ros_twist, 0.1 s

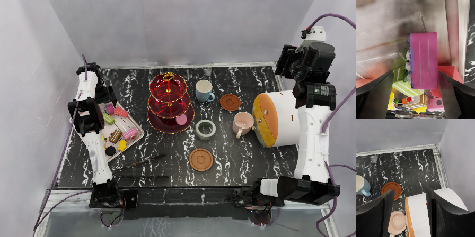R 379 -361 408, 94 -13 -32, -14 -99 0, 48. L 446 394 34, 1 2 -100, 41 -91 -1, 65. Camera -161 9 965, 50 2 -86, -1 -100 -3

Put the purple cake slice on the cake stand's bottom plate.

right_twist: {linear: {x: 0.000, y: 0.000, z: 0.000}, angular: {x: 0.00, y: 0.00, z: 0.00}}
right_gripper: {position: 0.048}
left_twist: {linear: {x: -0.024, y: -0.003, z: -0.063}, angular: {x: -0.05, y: 0.10, z: 0.03}}
left_gripper: {position: 0.065}
